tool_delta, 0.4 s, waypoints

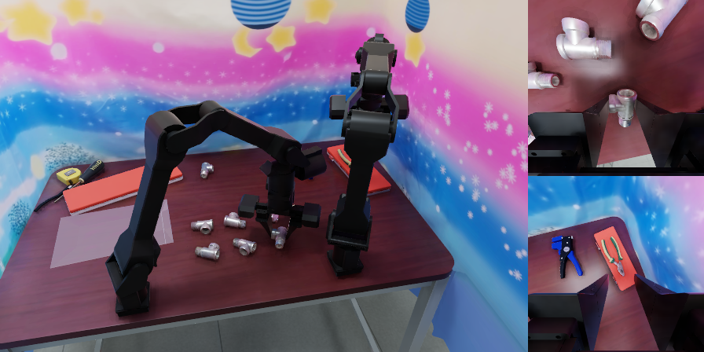R 265 474 907, 13 88 46, 99 -7 -14, 37. L 35 654 683, -2 100 -2, 98 1 -20, 31. Camera 676, 0 58 82, 100 0 0

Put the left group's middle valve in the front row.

R500500500500500500501 L500500507500500501469
